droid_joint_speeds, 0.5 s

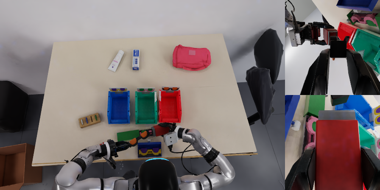R joints -30 -67 23 -28 12 2 46, 257 -50 119, 28 80 -53, 76 15 63, 46. L joints -10 119 -38 -36 64 0 50, 179 109 146, 28 -89 -37, 53 46 -72, 21. Camera 33 38 1035, 41 0 -91, 0 -100 0

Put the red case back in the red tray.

[0.00, 0.00, 0.01, 0.01, 0.00, -0.01, 0.00, 1.00, -0.04, -0.01, -0.03, 0.00, 0.01, -0.02, 0.00, 1.00]
